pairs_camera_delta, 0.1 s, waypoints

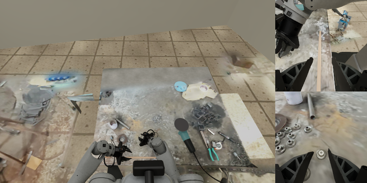R 24 385 1235, -50 0 86, 74 -52 43, 36. L -49 461 1033, 74 41 53, 1 79 -62, 45. Camera 1216, 1 -62 -78

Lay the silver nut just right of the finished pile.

R: position x=+3 y=-1 z=+2 rotation rx=+0.0 ry=+0.3 rz=+0.2 grip=+2 | L: position x=+0 y=+0 z=+0 rotation rx=-0.1 ry=+0.0 rz=+0.2 grip=+1
